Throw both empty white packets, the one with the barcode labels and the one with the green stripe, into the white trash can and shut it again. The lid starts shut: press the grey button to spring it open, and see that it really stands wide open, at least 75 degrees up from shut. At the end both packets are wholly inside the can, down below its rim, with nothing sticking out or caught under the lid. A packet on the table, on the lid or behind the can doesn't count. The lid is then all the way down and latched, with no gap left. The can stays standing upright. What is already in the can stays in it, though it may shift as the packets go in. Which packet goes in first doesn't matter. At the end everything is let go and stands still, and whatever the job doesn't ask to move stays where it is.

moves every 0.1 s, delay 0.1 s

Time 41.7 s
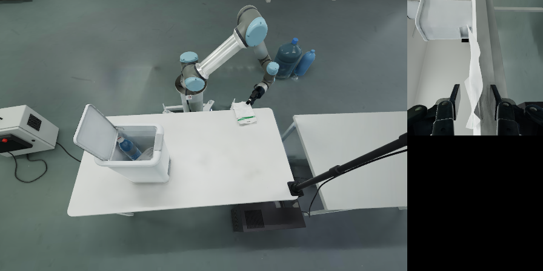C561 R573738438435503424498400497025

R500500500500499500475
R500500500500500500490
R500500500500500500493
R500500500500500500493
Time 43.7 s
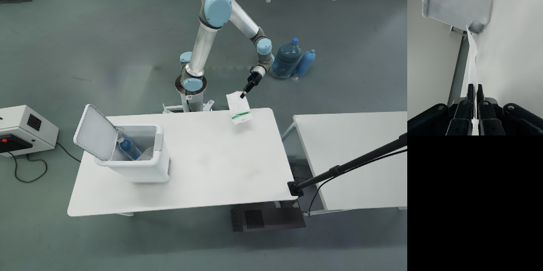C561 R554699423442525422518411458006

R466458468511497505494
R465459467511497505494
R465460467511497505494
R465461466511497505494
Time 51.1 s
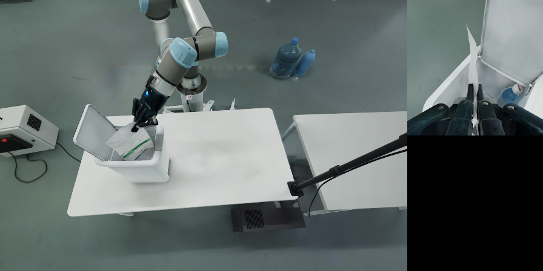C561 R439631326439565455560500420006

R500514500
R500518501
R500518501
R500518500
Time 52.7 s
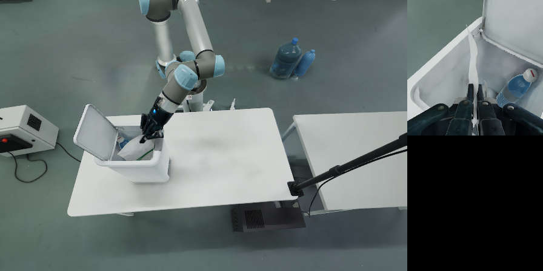C561 R439653326439565454560500420006

R500505500500500500524
R500503501501500500524
R500503501501500500515
R502482506500501499500
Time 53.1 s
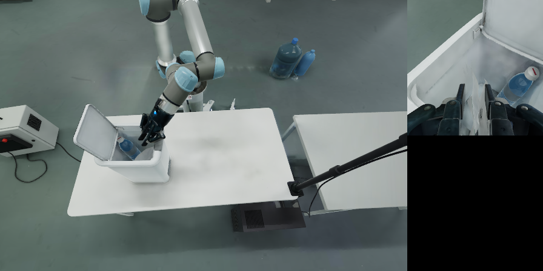C561 R439655326439565455560500420028

R503459509
R494444511499502494494
R483446509499504489493
R471450507498506486488
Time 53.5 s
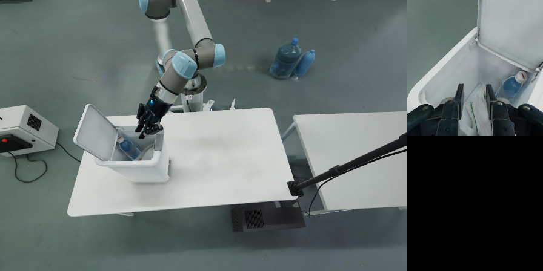C561 R438641329441568456558497419027

R468452506498506487493
R465454506498505487488
R464456506499505487494
R461458506499505487489
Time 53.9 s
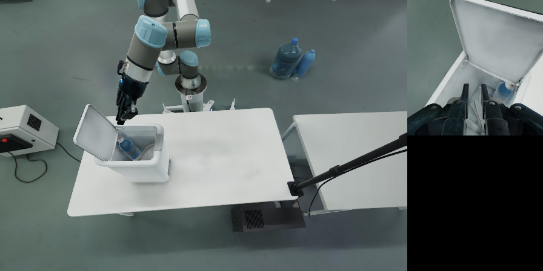C561 R424621331452577458549484415011

R460459505499505487494
R458461505498505487488
R458462505498505487493
R473477503499503492494
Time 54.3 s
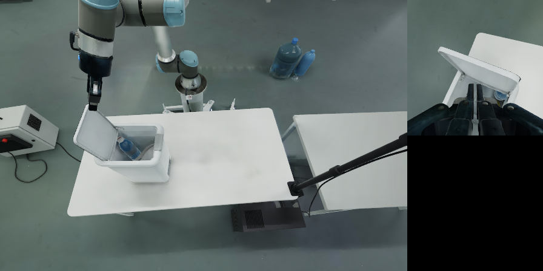C561 R411608333462583459541476412003

R489491501500501496500
hold
hold
hold
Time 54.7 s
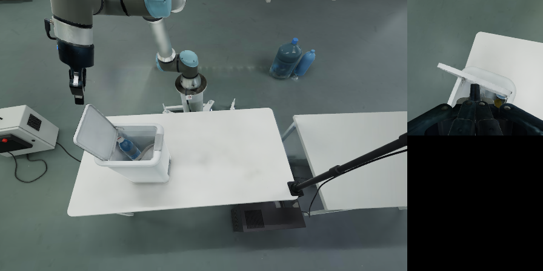C561 R406604333466585459538473412000

hold
R495502500500502495500
R489504500499505489500
R486505500499506486500
R487505499498506486500
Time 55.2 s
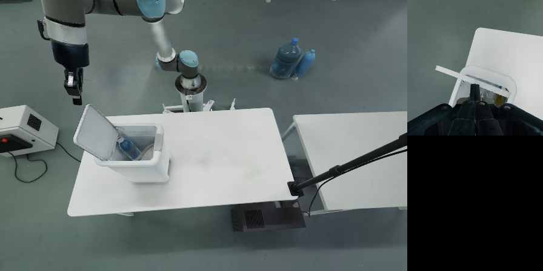C561 R404604333471587460533470411000

R487505499498505486500
R487505500498506487500
R487506500499506487500
R487507500499506486500
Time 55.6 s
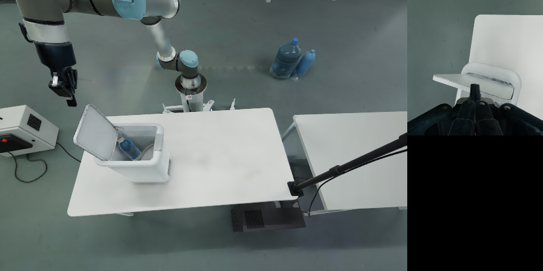C561 R399606333484590459520463409000

R487507499498505486500
R489509500498505487500
R490510499498505488500
R493508499499504491500
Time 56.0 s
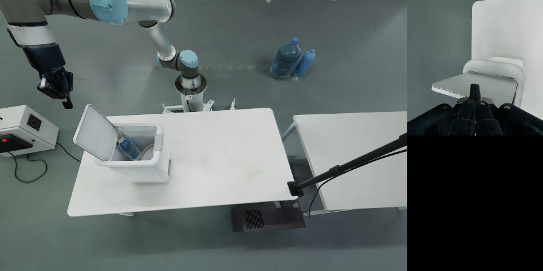C561 R394610333498591458506458409000

R494510499500502495500
R495512500
R496511500
R499511500
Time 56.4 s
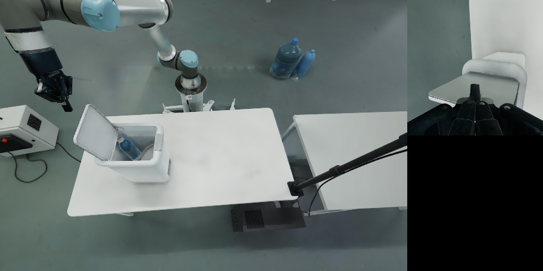C561 R392614333501591458502458409000

R501512501
R501513501
R503513501
R505513500
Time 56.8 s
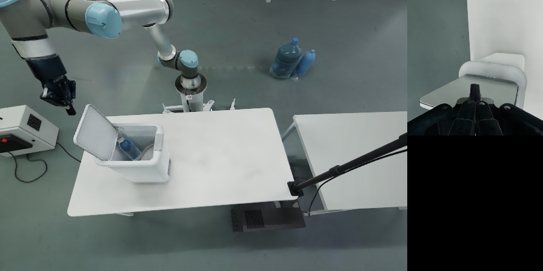C561 R392618333501591458502458409000

R509512501
R511509500
R514504501501500500500
R515501501502500500500
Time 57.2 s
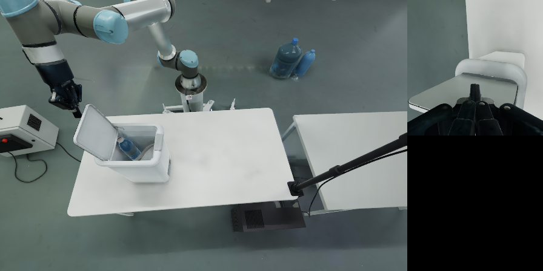C561 R396622333501591458502458409000

R511500501
R511499500
R513499499502500500500
R517499499
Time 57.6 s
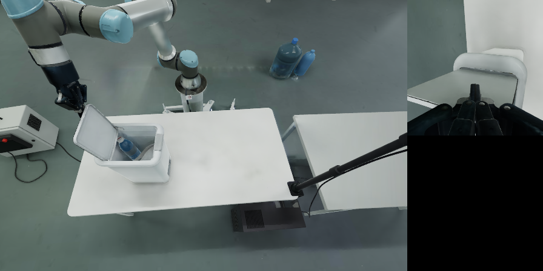C561 R400622333501592460502460408000

R517499499503500501500
R517499499
R517499500503500500500
R516498500
